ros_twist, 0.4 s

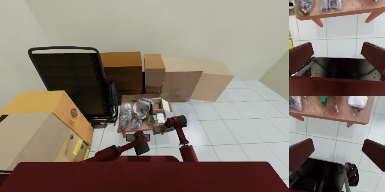R 471 -141 141, 25 6 -97, 20 -98 -1, 92. L 403 47 152, 28 6 -96, 1 -100 -6, 92. Base. Camera 93 0 949, 71 0 -70, 0 -100 0

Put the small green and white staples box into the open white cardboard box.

right_twist: {linear: {x: 0.000, y: 0.000, z: 0.000}, angular: {x: 0.00, y: 0.00, z: 0.00}}
right_gripper: {position: 0.092}
left_twist: {linear: {x: 0.000, y: 0.000, z: 0.000}, angular: {x: 0.00, y: 0.00, z: 0.00}}
left_gripper: {position: 0.091}
cmd_vel: {linear: {x: 0.048, y: 0.003}, angular: {z: 0.002}}
